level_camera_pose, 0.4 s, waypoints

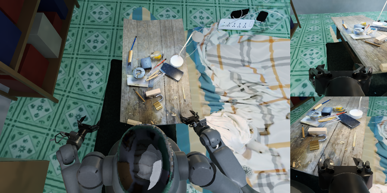R 266 1162 287, -24 73 64, 94 2 33, 74. L -340 1143 248, 21 60 77, 97 -2 -25, 97. Camera 1255, 0 95 33, 100 0 0
R566790322476573564594502533074 L415786312521560577597498475097

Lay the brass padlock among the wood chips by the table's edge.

R528801335480593531584500554073
